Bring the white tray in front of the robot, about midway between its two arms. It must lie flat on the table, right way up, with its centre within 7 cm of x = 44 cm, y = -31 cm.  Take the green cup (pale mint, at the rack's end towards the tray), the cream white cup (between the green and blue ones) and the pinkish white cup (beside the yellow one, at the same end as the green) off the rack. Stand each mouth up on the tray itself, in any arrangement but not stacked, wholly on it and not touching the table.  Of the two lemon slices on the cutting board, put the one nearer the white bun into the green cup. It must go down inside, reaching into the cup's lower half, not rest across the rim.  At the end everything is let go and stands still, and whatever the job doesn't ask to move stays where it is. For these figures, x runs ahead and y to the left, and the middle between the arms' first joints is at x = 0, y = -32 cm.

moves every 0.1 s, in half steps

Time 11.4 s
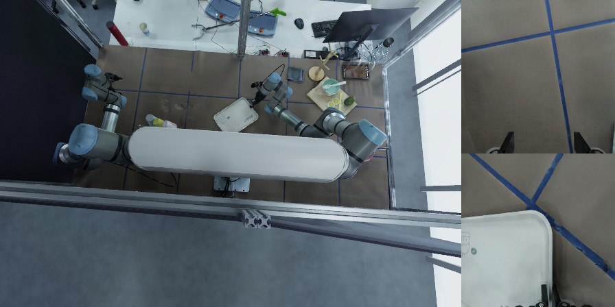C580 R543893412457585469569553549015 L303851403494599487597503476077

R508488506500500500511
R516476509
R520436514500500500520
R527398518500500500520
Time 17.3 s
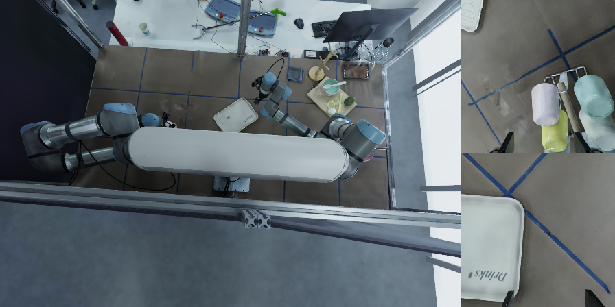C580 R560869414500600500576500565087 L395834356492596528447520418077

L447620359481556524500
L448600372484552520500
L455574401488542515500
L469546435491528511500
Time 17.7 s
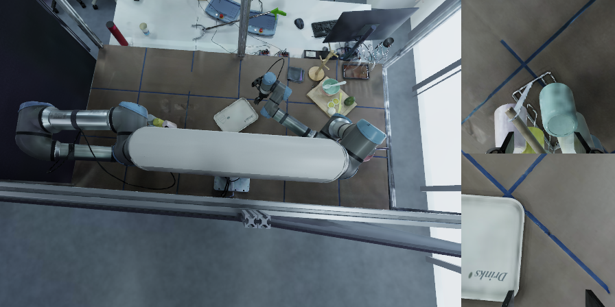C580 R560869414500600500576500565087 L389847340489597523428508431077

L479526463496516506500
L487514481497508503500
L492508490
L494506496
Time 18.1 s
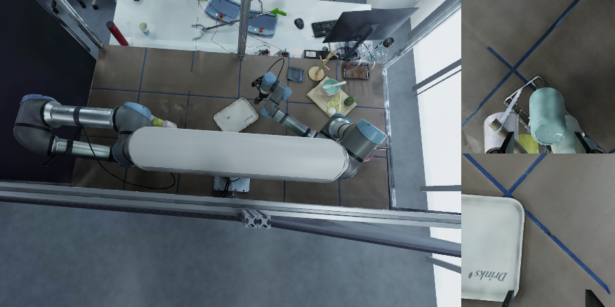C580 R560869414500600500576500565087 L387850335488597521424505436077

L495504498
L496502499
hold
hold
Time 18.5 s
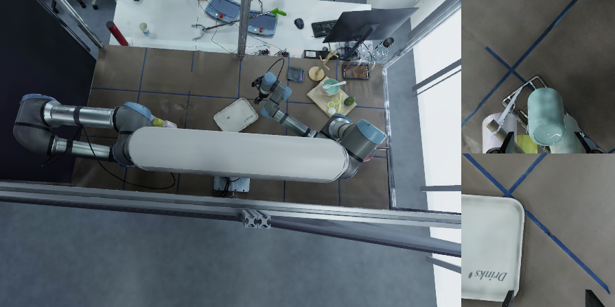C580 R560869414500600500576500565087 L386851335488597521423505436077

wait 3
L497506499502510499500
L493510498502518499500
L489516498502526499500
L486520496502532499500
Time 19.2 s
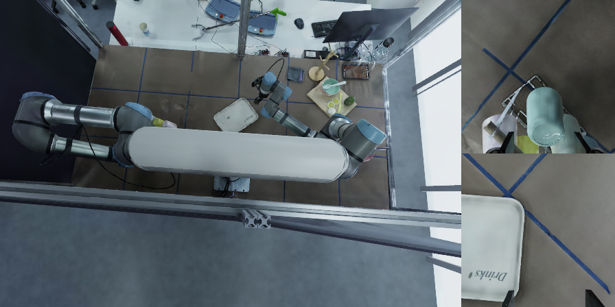C580 R560869414500600500576500565087 L386851335489597522421505439077

L487524498502526499500
L490524501500518500500
L494524502500512500500
L497524503
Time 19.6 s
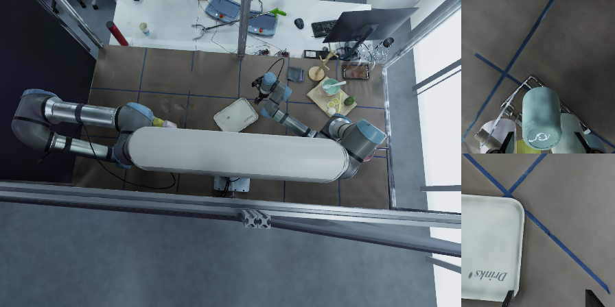C580 R560869414500600500576500565087 L384854335491597524415505448077

L499522504
L502522506
L502520506
L501518504
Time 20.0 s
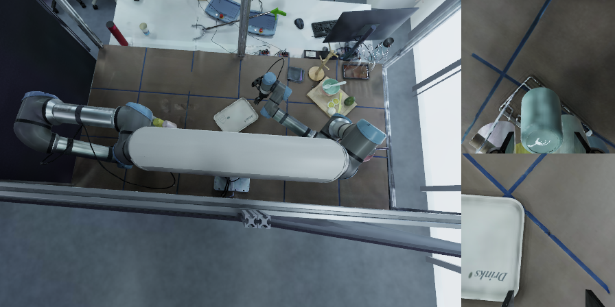C580 R560869414500600500576500565087 L383857335492597524414505449077

L501516504
L501514504
L503512503
L503512503
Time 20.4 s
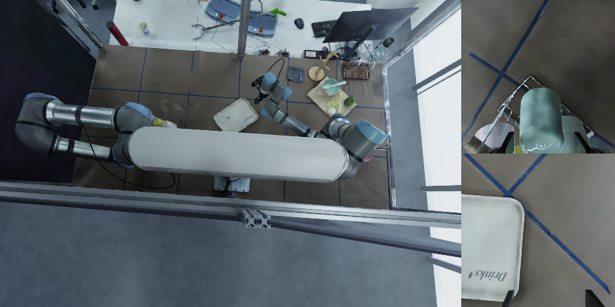C580 R560869414500600500576500565087 L383859336492597524414505449077

L503510503
L503510501
L503510501
L503508501
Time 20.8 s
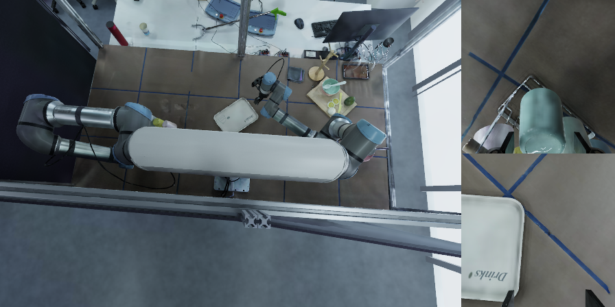C580 R560869414500600500576500565087 L383860336492597524414505449077

L503508501
L503508503
L503508503
L503508503
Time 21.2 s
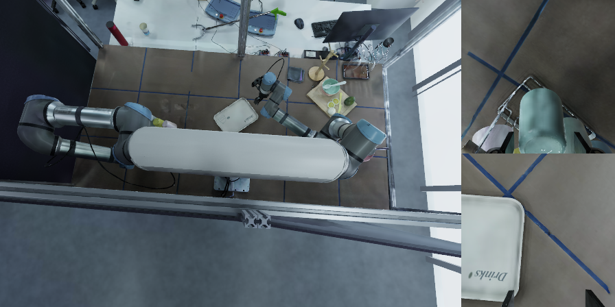C580 R560869414500600500576500565087 L383861336492597524414505449077

L503508501
L503508501
L503508501
L503506501
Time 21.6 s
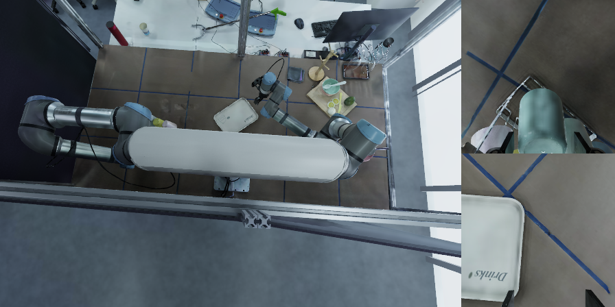C580 R560869414500600500576500565087 L383862336492597524414505449077

L504504501
L504502501
L504500501
hold
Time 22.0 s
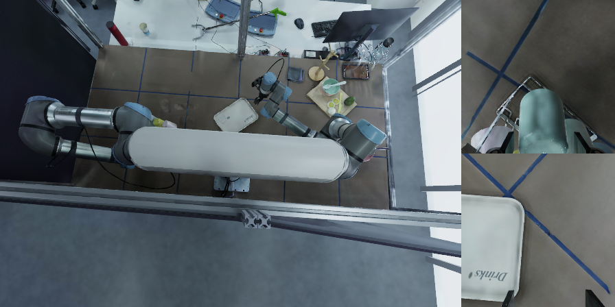C580 R560869414500600500576500565087 L383862336492597524414505449077

hold
hold
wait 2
L500500500501500502460
L500500500500500500460
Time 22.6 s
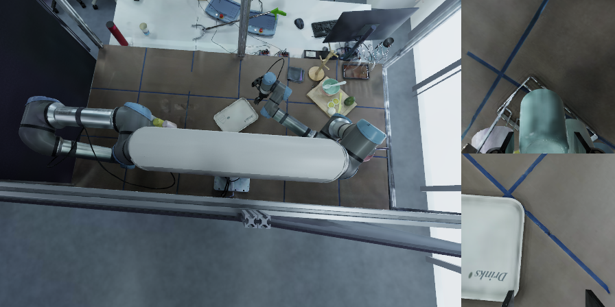C580 R560869414500600500576500565087 L383862336492597524414505449077

L500500500500500500460
hold
L502498499500500500460
L500498500500500500460
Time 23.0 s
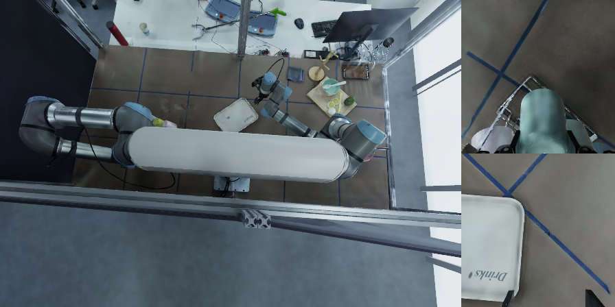C580 R560869414500600500576500565087 L383862337492597524414505449060

L499488498500500500460
L497476499500500500460
L494446496
L492416494
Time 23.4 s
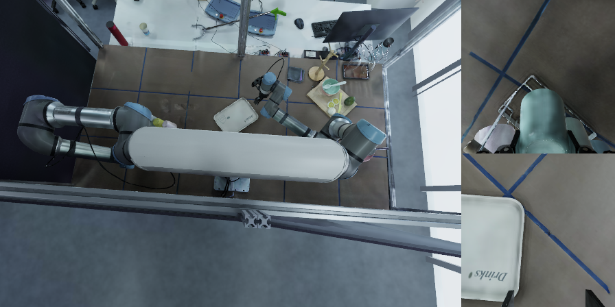C580 R560869414500600500576500565087 L384860336492597524414505449060

L489382493
L489354491
L488332489
L488318489
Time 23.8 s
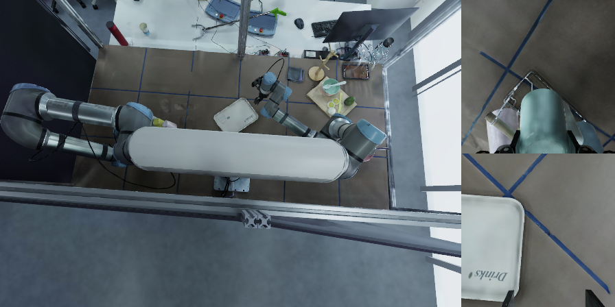C580 R560869414500600500576500565087 L382843335492597524414505449060

L491358492
L496402495
L501444497
L502472499
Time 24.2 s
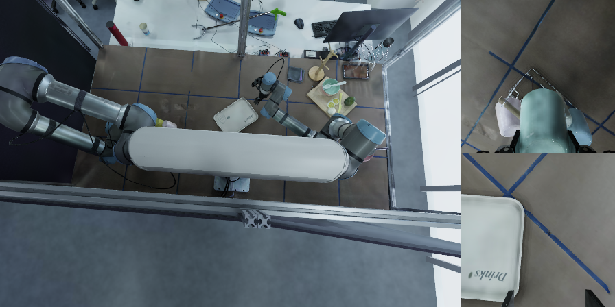C580 R560869414500600500576500565087 L381829334492597524414505449060

L500488500
L498494501
hold
hold
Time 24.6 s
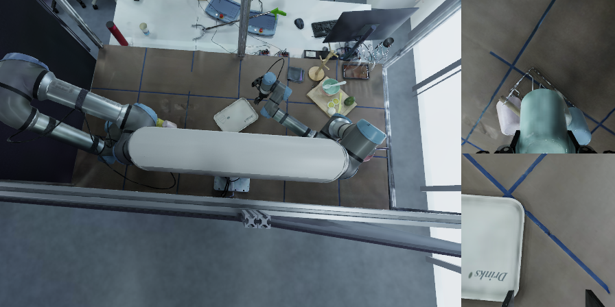C580 R560869414500600500576500565087 L381827334492597524414505449060

hold
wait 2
L504504499501496497490
L520506502501490489490
L544506504500480477490
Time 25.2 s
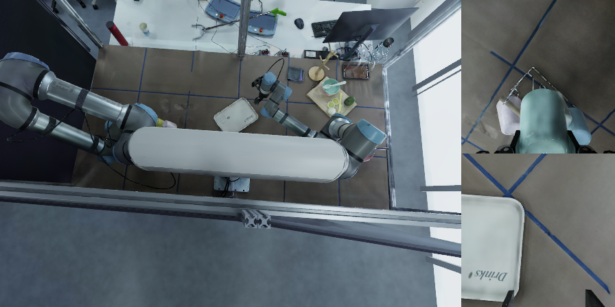C580 R560869414500600500576500565087 L381828334492597524415506448060

L576506512500470462490
L608498526501460447490
L645486545503454429490
L676464569507450415490
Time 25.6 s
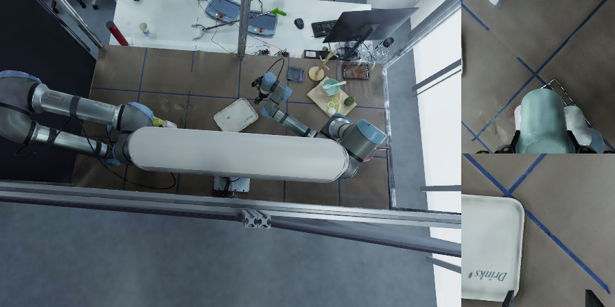C580 R560869414500600500576500565087 L391828336505597524424519438060

L702436596509450402490
L719398621514454392490
L672408602513468415490
L676374617516474412490
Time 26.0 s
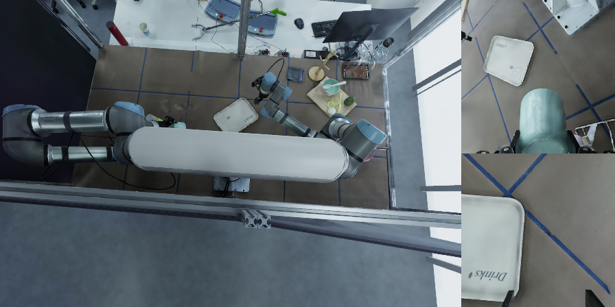C580 R560869414500600500576500565087 L417819349541585533455550426060

L673336627522482410490
L634362602520486428490
L636324612524492422490
L629292612530498420490
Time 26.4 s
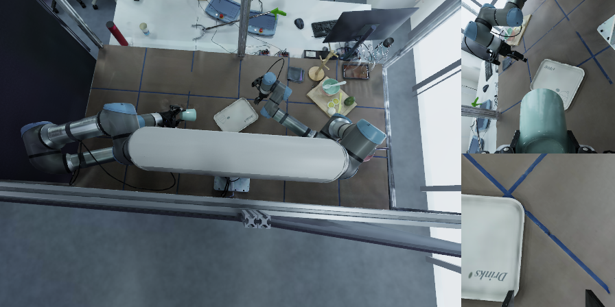C580 R560869414500600500576500565087 L436802362563564543480567428060

L600328588525500437490
L596300588531504436490
L586284578535508437490
L579270570539512440490
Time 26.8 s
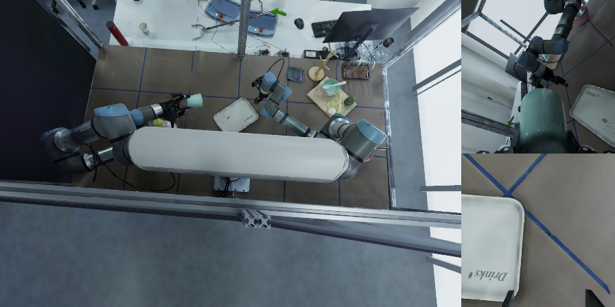C580 R560869414500600500576500565087 L448778373579539548500578438060

L568274555538514445490
L552302539535514454490
L536348524527512467490
L522400514518508479490
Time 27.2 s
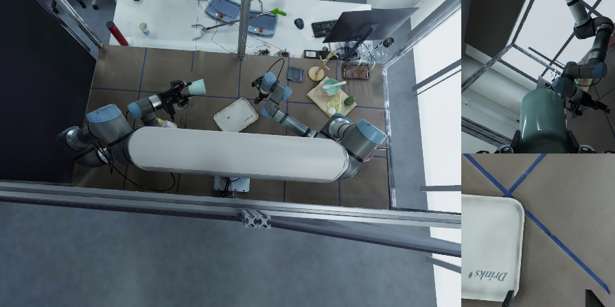C580 R560869414500600500576500565087 L455754379587515548513585449060

L511442507511506488490
L506470504506502494490
L503486501
L501494502
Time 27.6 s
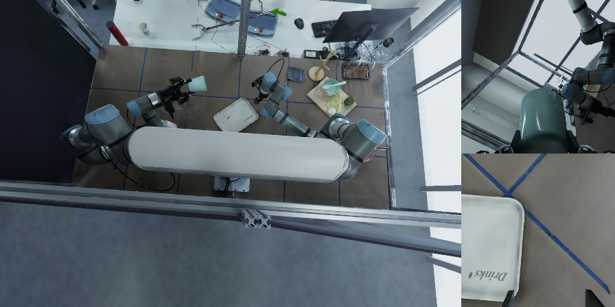C580 R560869414500600500576500565087 L456749380588510547516586452060

hold
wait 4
R494498502
R479490507502498506500
R454478514506496513500
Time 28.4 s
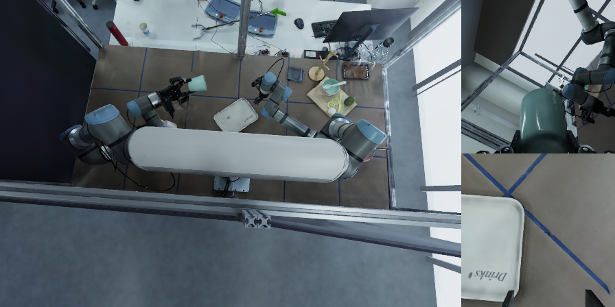C580 R560869414500600500576500565087 L456749380588509547516586452060

R422462525512494521500
R391442533515492531500
R361420539519488538500
R335396542523484547500
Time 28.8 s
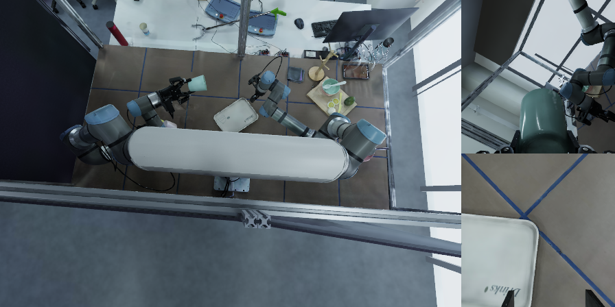C580 R548863417488599505573505568087 L456749380588509547516586452060

R313372541525480555500
R299346535528478562500
R289322526529474566500
R337356518522480552500
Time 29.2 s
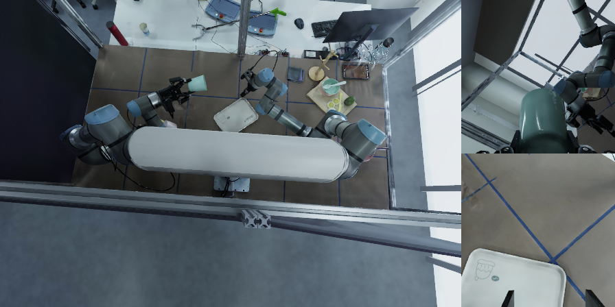C580 R525846422464592514564514575087 L456749380588510547516586452060

R335338506523476555500
R335320493525474559500
R325290478527468567500
R363328477521474554500
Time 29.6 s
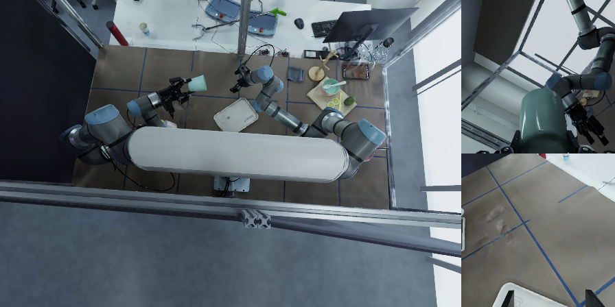C580 R504826421441579517551520583087 L456749380588510547516586452060

R367310463521470556500
R374298448522466558500
R377276430526460563500
R406320441521468550500
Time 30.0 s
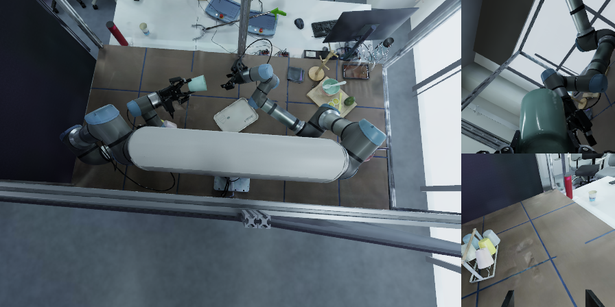C580 R488803416422561514534523591087 L456749380588510547516586452060

R416312427522464552500
R427312417522462552500
R435302402525458555500
R445300390526456557500
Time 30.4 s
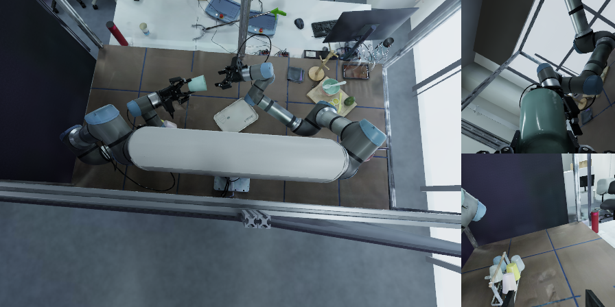C580 R479780406409541506515519597087 L456749380588510547516586452060

R460308385525456555500
R474326386526458550500
R486346393524460545500
R497370404522464539500
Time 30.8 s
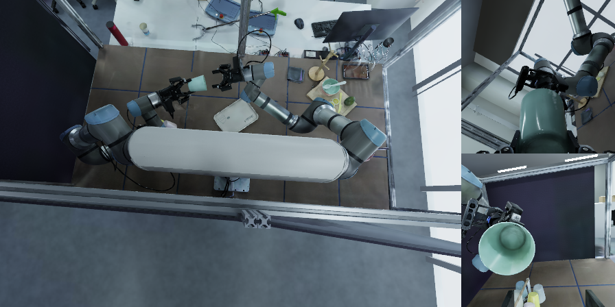C580 R475759392402521492494510599087 L456749380588510547516586452060

R503394416519470531500
R506418432515476525500
R507442451510482518500
R505462471508488512500
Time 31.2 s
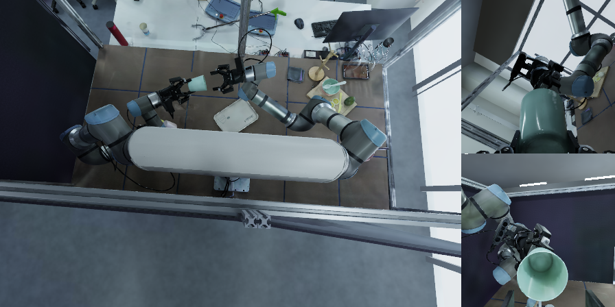C580 R475749384402511482483502598087 L456749380588510547516586452060

R503476484504494507500
R502486493
R501492497
R500494500
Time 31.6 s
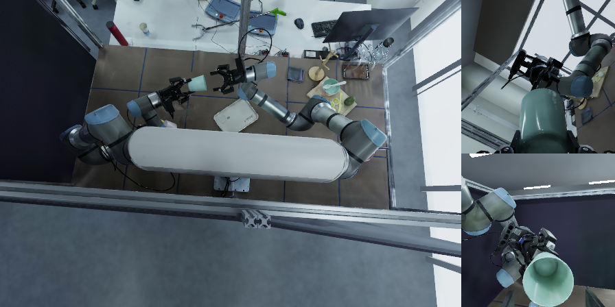C580 R475747382402509481481501598087 L456749380588510547516586452060

R500494500
R500494500
R500494500
hold
hold
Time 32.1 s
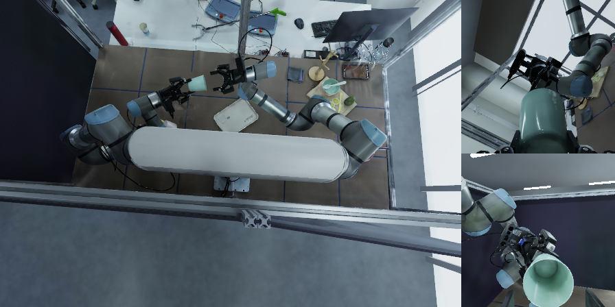C580 R475746382402509481481500598087 L456749380588510547516586452060

hold
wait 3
R476502498
R433504489501500497500
R410506484
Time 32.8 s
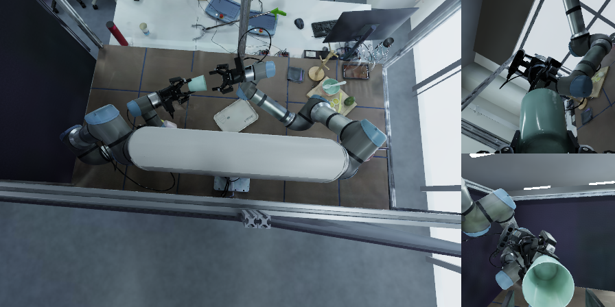C580 R474746382402509481481500598087 L456749380588510547516586452060

R419508486
R441506489
R466504493
R482504496
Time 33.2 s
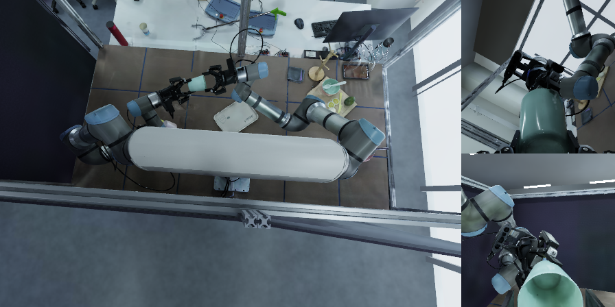C580 R465746381402510481481500598087 L456749380588510547516586452060

R491504499
R494504500
R496504499
hold
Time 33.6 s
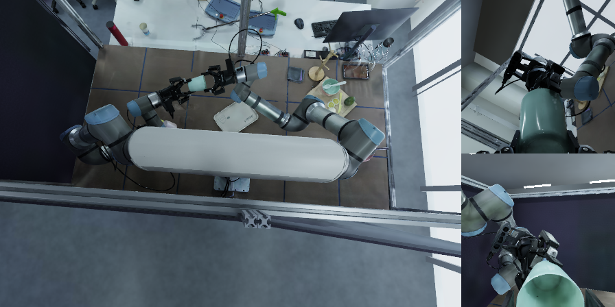C580 R464747380402510481481500598087 L456749380588510547516586452060

hold
hold
R502500499500502500460
R503498501500502500460
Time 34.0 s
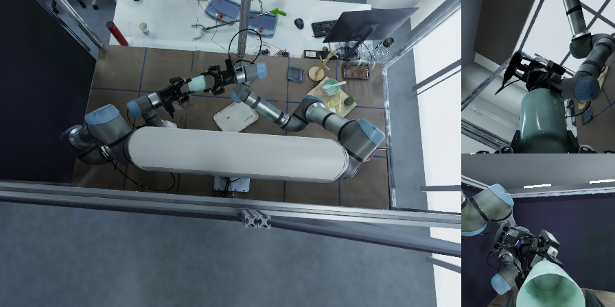C580 R464747380402510481481500598087 L456749380588510547516586452060

R504498501500502500460
R504500501
R504502501499500498460
R503502501499500498460
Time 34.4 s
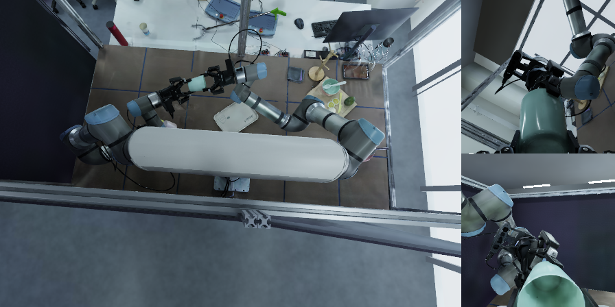C580 R464747380402510482481500598076 L456749380588510547516586452060

R503502501500500500460
R503502501500500500460
hold
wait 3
L500500500500500500518
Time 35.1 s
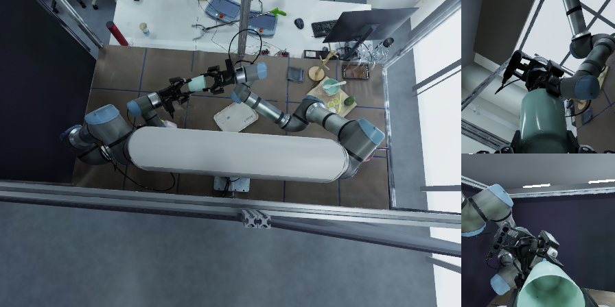C580 R464747380402510482481500598076 L456749380588510547516586452060

L500500500500500500518
L500498500500500500518
L500498500500500500518
L490500497500500500517
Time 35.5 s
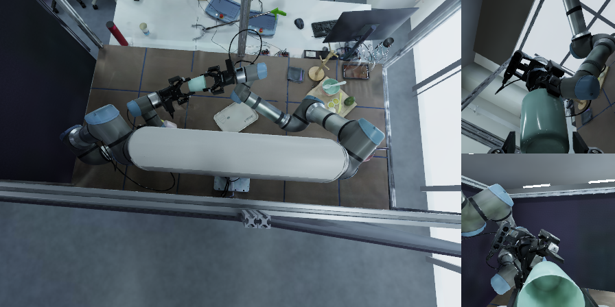C580 R464747380402510481481500598076 L456749380588510547516586452074

L481500494
L456478483
L434456474
L416436465
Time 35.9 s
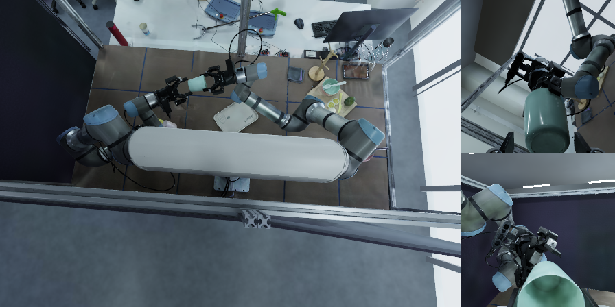C580 R464747380402510481481500598076 L453747379588510547516586452077

L404422461
L423438467
L447456476
L470476485
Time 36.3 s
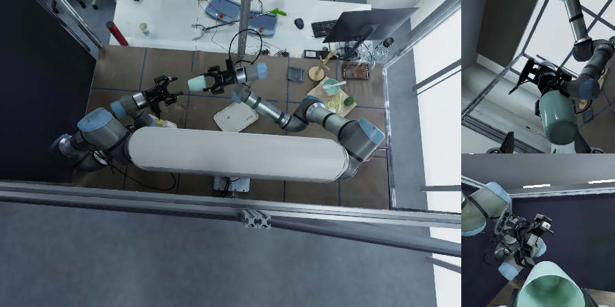C580 R464747380402510482481500598076 L442739374588509547516586452077

L485488493
L492494496
L496498499
hold
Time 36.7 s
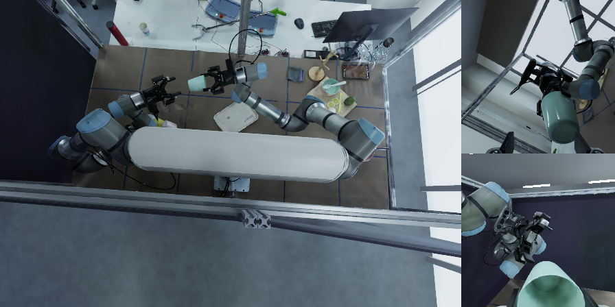C580 R464747380402510482481500598076 L441738374588510547516586452077

hold
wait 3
R499504503499500498490
R497514510496504495490
R493534522492508490490
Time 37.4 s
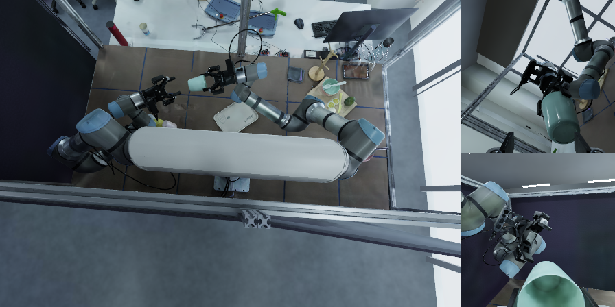C580 R464747381402510482482501598076 L441738374588510547516586452077

R491558537485516482490
R488584551481522475490
R490614563476528468490
R493644572474534460490
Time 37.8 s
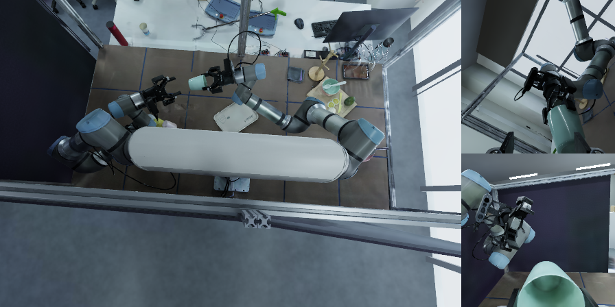C580 R463757387402519489491509599076 L441738374588510547516586452077

R503674582469538453490
R514704584467542446490
R533730584467544440490
R553754579465546434490
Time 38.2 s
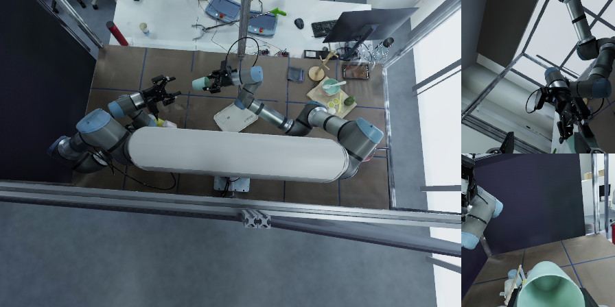C580 R464780398408539502512522597076 L441738374588510547516586452077

R547700558474536448490
R566712549474536443490
R588724540473536440490
R615750532472538431490
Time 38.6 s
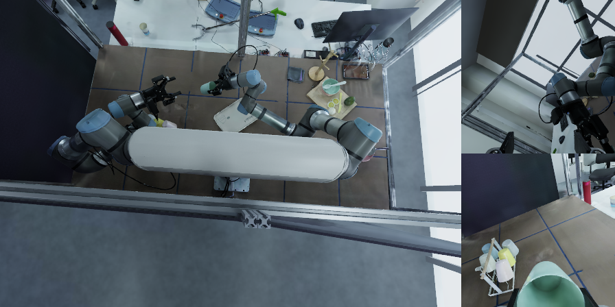C580 R472807405421561510533528590076 L441738374588510547516586452077

R598702521477530445490
R620710512477530440490
R639712499476528436490
R665724488475530428490
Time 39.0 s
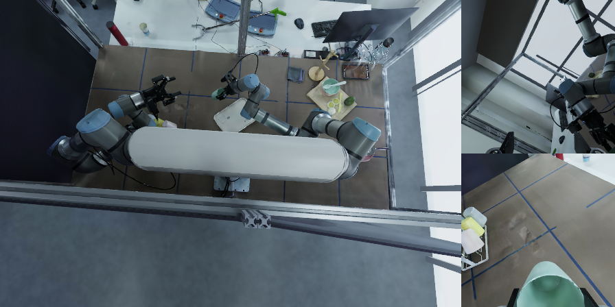C580 R486833407441580512552526581076 L441738374588510547516586452077

R636676485481522443490
R650670474480522441490
R659660464480520441490
R673658455479520438490
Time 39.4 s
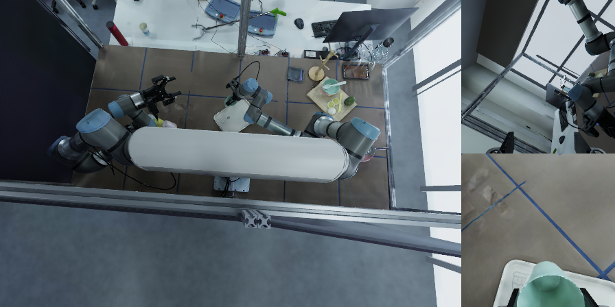C580 R505856405465593509566517573076 L441738374588510547516586452077

R677650450479518438490
R672632447480516441490
R654608449482512449490
R626582455486510458490
